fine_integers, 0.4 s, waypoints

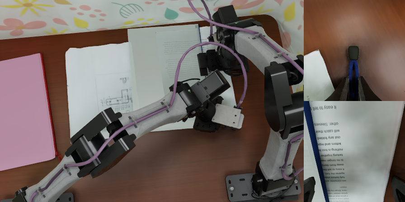R 347 -240 19, -4 7 -100, 1 -100 -7, 89. L 186 -226 14, -26 -55 -79, -92 39 3, 10. Camera 12 -4 1018, 25 -3 -97, -10 -99 0
34713,-24044,1874,-30680,-159,552,8924,18633,-22579,1408,14143,-21193,4475,1010

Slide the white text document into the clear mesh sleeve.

35565,-24617,3778,-28452,983,-264,8960,18629,-22569,1409,14129,-21200,4472,0
